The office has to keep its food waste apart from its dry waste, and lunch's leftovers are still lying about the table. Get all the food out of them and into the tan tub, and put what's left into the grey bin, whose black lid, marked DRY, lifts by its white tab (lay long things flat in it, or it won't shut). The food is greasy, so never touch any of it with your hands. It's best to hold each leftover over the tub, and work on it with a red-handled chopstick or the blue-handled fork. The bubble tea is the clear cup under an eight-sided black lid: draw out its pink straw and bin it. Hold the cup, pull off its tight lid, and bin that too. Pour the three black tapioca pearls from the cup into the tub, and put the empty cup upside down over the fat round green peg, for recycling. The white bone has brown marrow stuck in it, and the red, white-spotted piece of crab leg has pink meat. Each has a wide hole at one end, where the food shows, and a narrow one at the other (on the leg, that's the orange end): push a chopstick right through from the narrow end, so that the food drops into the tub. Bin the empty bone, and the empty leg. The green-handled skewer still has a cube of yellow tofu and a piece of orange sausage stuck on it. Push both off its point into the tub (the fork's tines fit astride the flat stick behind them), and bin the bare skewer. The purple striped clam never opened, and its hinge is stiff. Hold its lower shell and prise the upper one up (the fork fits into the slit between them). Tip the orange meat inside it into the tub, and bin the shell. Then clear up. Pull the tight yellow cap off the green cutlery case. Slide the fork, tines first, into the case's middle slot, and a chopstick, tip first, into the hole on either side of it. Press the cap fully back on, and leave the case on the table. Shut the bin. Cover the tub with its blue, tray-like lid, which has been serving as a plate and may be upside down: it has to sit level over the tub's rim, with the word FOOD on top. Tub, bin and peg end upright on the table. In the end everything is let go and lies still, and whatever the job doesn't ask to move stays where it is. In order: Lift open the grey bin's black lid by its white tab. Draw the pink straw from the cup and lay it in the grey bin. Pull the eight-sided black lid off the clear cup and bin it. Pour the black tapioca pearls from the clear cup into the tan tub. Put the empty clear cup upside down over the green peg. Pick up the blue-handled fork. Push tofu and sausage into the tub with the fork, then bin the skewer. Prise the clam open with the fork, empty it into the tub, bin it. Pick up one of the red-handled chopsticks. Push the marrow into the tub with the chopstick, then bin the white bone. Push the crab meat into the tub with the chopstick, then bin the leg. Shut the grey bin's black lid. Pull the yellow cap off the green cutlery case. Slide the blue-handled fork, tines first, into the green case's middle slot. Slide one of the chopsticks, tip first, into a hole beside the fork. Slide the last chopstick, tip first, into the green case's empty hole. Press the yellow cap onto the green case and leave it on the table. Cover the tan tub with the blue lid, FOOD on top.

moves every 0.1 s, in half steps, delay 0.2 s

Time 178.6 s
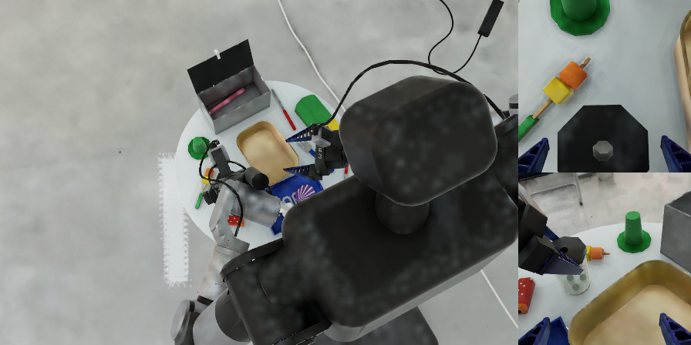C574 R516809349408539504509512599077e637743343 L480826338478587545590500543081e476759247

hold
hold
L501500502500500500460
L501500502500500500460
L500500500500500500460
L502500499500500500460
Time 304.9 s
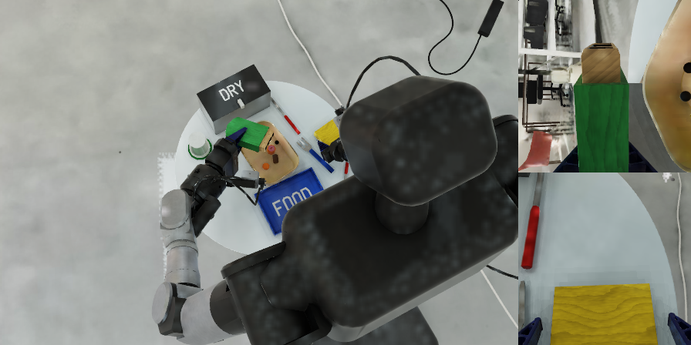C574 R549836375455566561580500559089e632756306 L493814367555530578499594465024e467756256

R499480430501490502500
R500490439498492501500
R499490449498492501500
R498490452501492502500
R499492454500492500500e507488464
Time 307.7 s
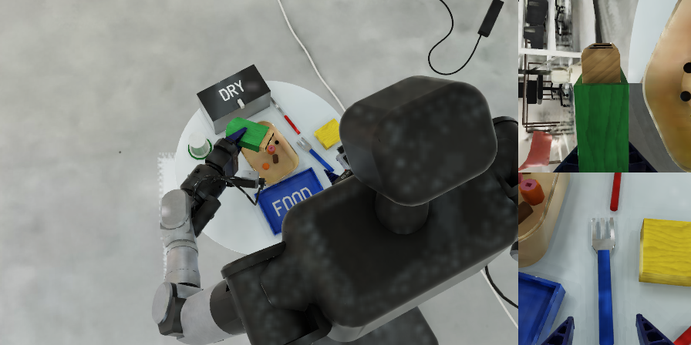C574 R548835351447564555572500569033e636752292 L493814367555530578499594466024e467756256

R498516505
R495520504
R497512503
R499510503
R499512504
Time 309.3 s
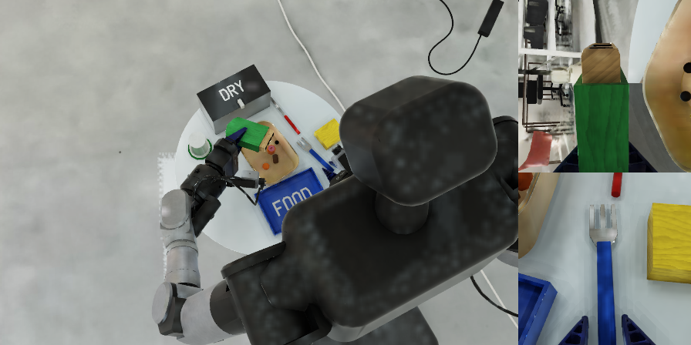C574 R546843353447564555572500569025e630755292 L493814367555530578499594466024e467756256

R500500500500500500487
R500500500500500500489
R500500500500500500489
R500500500500500500489
R500482500
R500462500
R499440496494494502490
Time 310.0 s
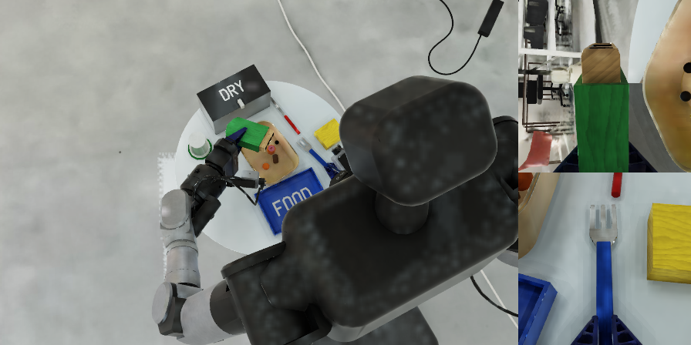C574 R546841353447564555572500569011e633754295 L493814367555530578499594466024e467756256

R497430491488488502490
R489408493484480501490
R483396487478476503490
R478394486477472506490
R477402483477470508490
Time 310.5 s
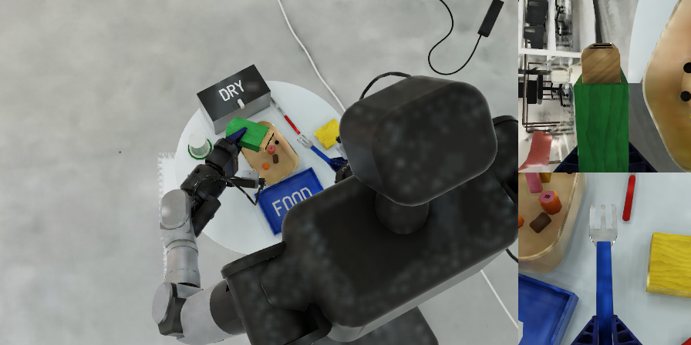C574 R546823351441571539564511576011e644746312 L493814367555530578499594466024e467756256

R473424488480470509490
R469446490482470508490
R470474498487478506490e488472568
R476494504495488504490e485492535
R482504502497494503490
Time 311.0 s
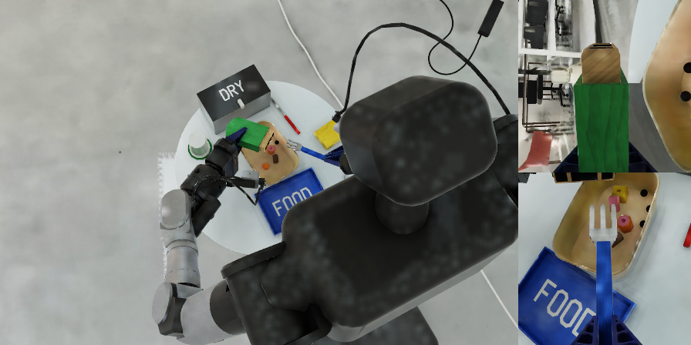C574 R539806347430571510542530585011e649734338 L493814367555530578499594466024e467756256

R489502500497494503490
R492504501
R491504505
R488504502
R491504503
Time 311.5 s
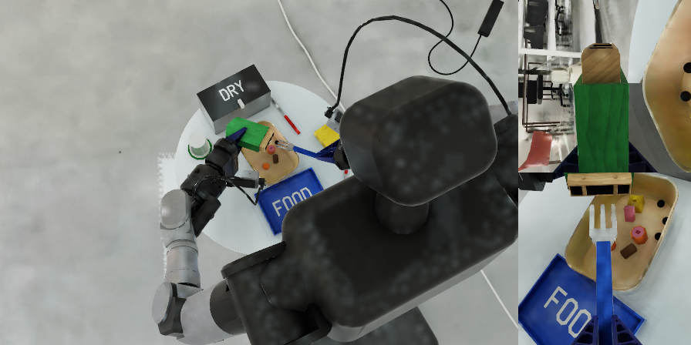C574 R535807348428569506539533586011e646734343 L493814367555530578499594466024e467756256

R494504500
hold
hold
hold
hold
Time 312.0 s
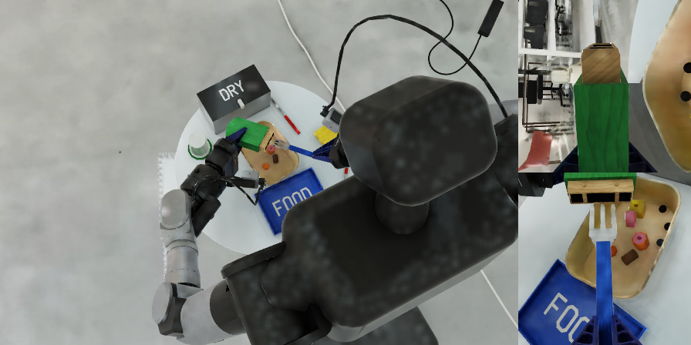C574 R534807349428569506539533586011e645735344 L493814367555530578499594466024e467756256

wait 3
R494500502
R491502503497498499490
R491502503
R489502506
R489502504
R487502506
R487502506
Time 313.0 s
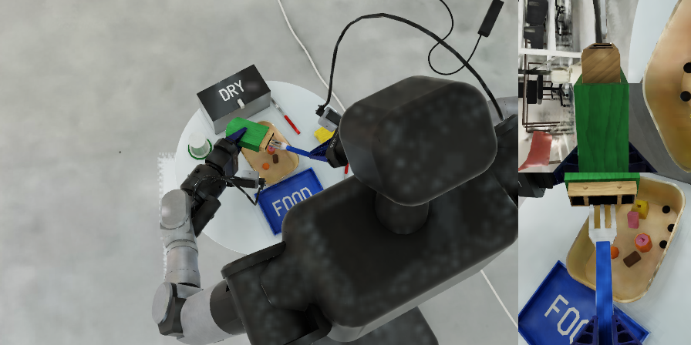C574 R531808350429570504538533586011e642736346 L493814367555530578499594466024e467756256

R487502505
R487502505
R493502505
R493500505
R491502503
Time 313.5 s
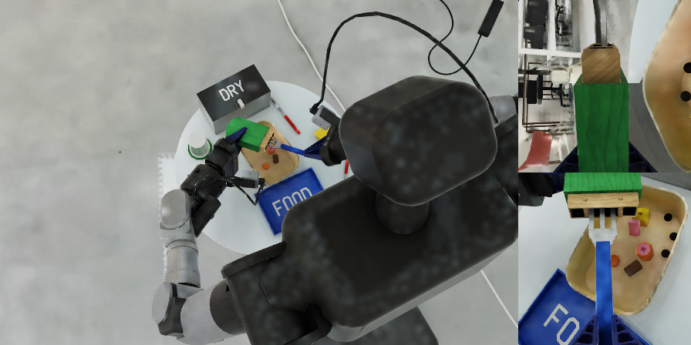C574 R528808351429570505538533586011e639738347 L493814367555530578499594466024e467756256

R487502505
R487502506
R487500506
R487502506
R487502506
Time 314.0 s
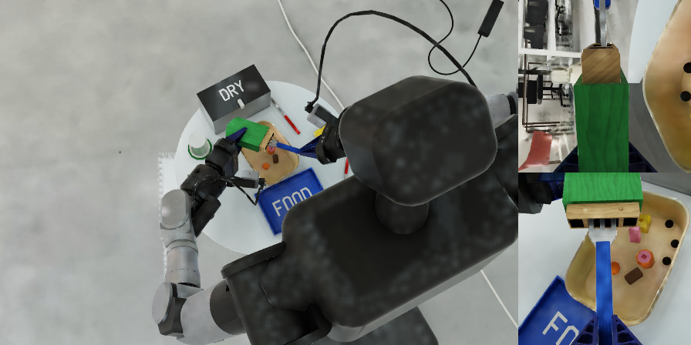C574 R525809352429570505538533586011e637739348 L493814367555530578499594466024e467756256

R492502503
R492502503
R489502506
R487502506
R487502506
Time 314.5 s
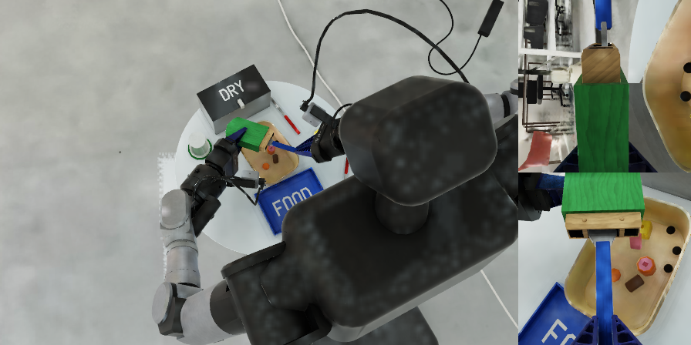C574 R522809353429570504538533586011e634740349 L493814367555530578499594466024e467756256

R489502504
R487502506
R487502505
R491502503
R492502503
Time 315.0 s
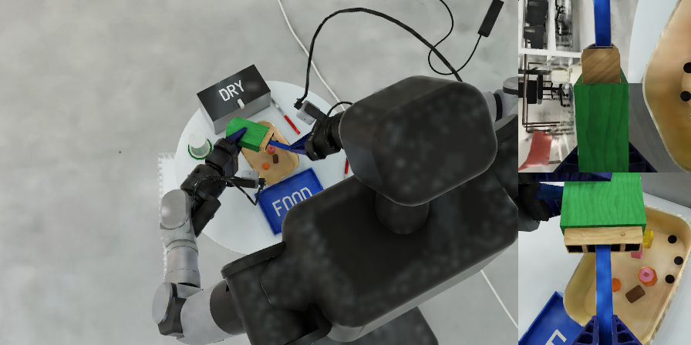C574 R519809354429570505538533586011e631742350 L493814367554530578499594466024e467756256

R491502505
R487502506
R487502506
R487502505
R489502504
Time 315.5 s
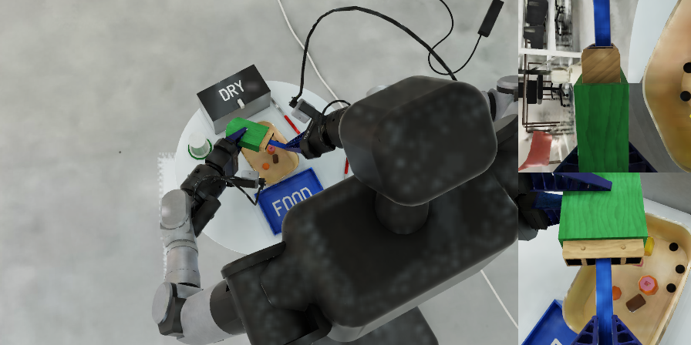C574 R516810355429570504538533586011e629743351 L493814367554530578499594465024e467756256

R487502505
R492500503
R492500503
R489502504
R487502506
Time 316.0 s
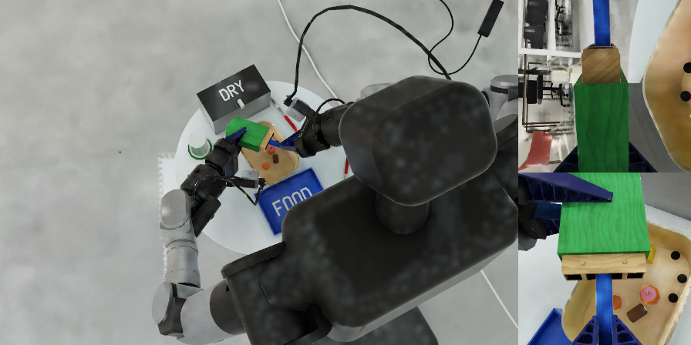C574 R514810356429570505538533586011e626744352 L493814367554530578499594465024e467756256

R487502506
R487502505
R487502505
R487502505
R492502503
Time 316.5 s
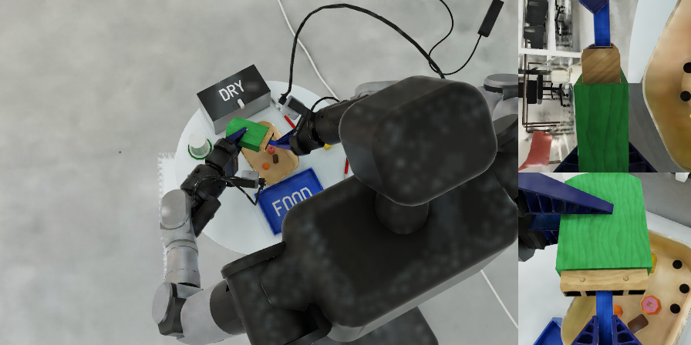C574 R510811358429570505538533586011e623744353 L493814367554530578499594465024e467756256

hold
hold
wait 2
R500500500500500500514
R500500500500500500509
R500500500500500500506
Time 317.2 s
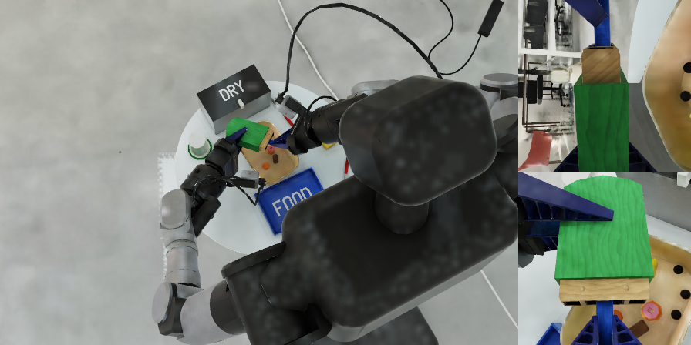C574 R509811358429570505538533586013e622745353 L493814367554530578499594465024e467756256

hold
hold
hold
R511490500
R522480501
R529486509504508499500
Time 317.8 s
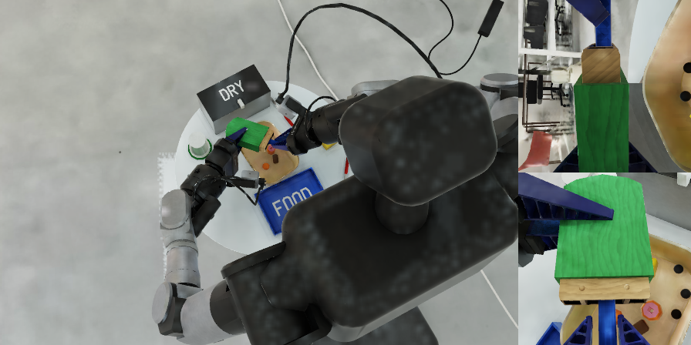C574 R510810358428570504538533586020e623745352 L493814367554530578499594465024e467756256

R529494517508514497500
R531512527513520494500
R532526538516526492500
R531538534516530492500
R533544535516532492500
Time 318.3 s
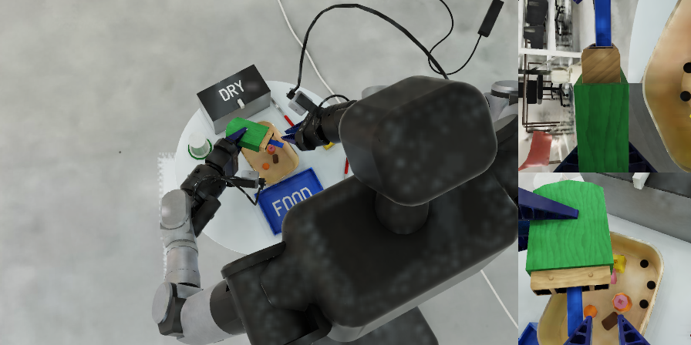C574 R517811365433571521551523583020e626747346 L493814367554530578499594465024e467756256

R533552533514532493500
R533556533514530491500
R521536518508518493500
R518532515507516495500
R516532522509520497500
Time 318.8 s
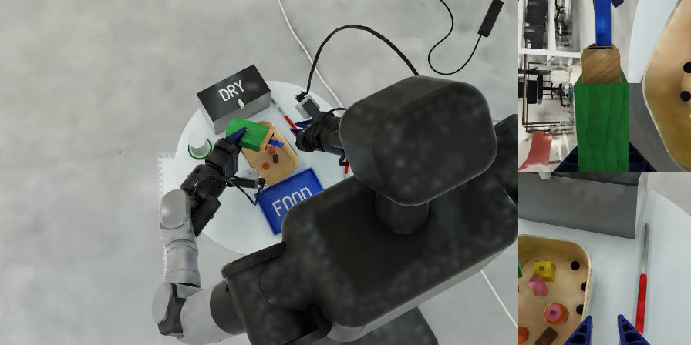C574 R523821373445570546570509571020e623756332 L493814367554530578499594465024e467756256

R518538515507518495500
R511522509505510496500
R509520507503506497500e489510474
R507520508504508499500
R509522507504508499500
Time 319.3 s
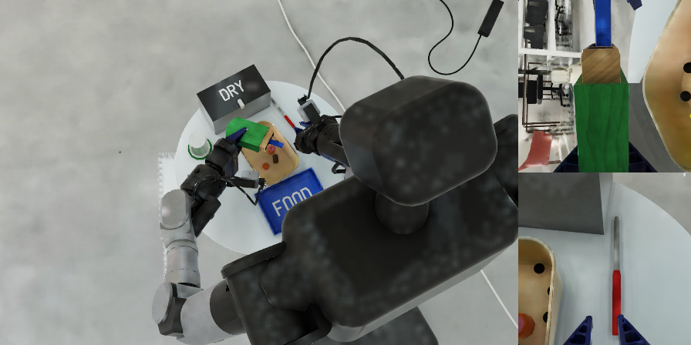C574 R526827377453568556578502563020e619760325 L493814367554530578499594465024e467756256

R506518506502506499500
R506512506
R503512503
R501514504
R501514504
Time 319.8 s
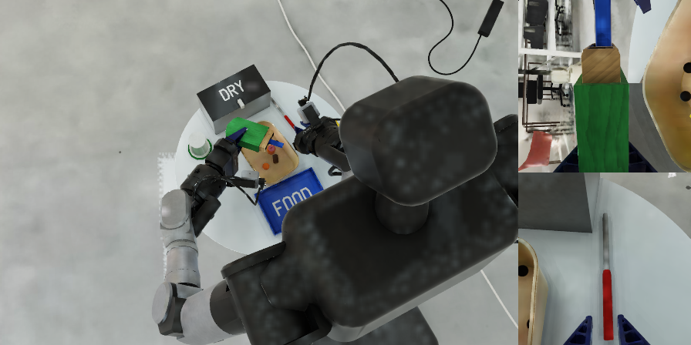C574 R527831378456567559581501559020e617761322 L493814367554530578499594465024e467756256

R499508504
R499502504
hold
hold
hold
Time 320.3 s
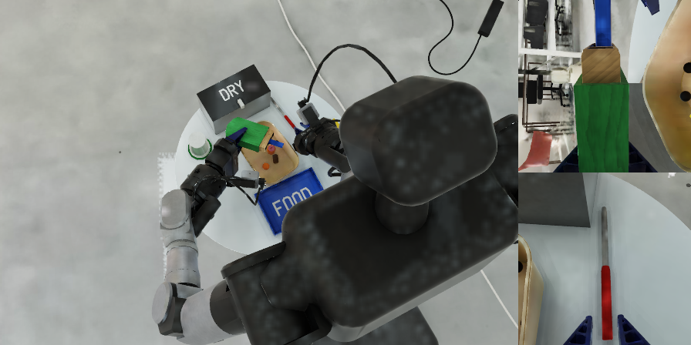C574 R527833379456567559581501559020e615762321 L493814367555530578499594465024e467756256

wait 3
R498516505502502499500
R496528508
R496530506
R500516506
R497512503
R497514503
R497516503
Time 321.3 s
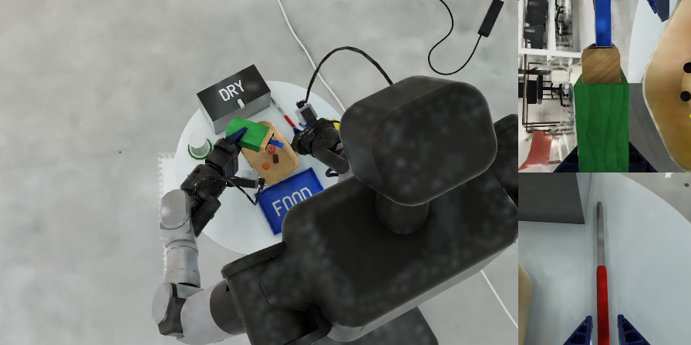C574 R526838381457567560581500558020e613762321 L493814367555530578499594465024e467756256

R499514503
R496512501e492498513
R497514503e491498516
R499510503
R499506498
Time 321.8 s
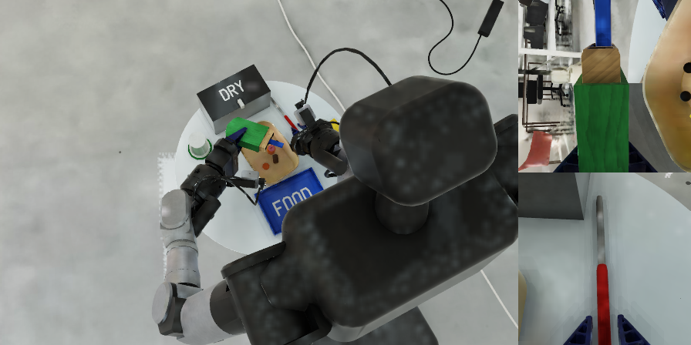C574 R525842382456567560581500558020e611762322 L493814367555530578499594465024e467756256

R497502497
R497500497
hold
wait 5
R500500500500502500480
R500500500500502500480
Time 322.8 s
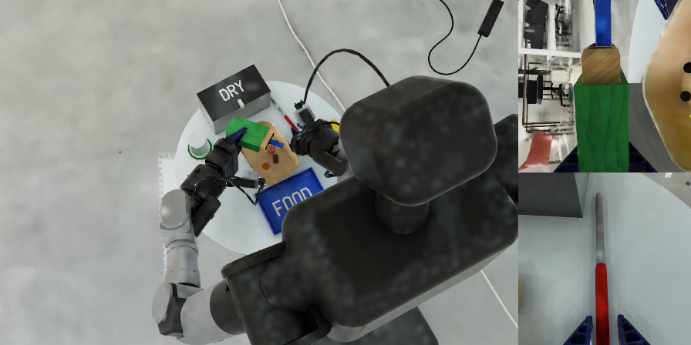C574 R525842382457567560581500558014e611762323 L493814367555530578499594465024e467756256

R502502499500500500492
R504502501501500497492
R504502501499500498492
R504486501
R504468501
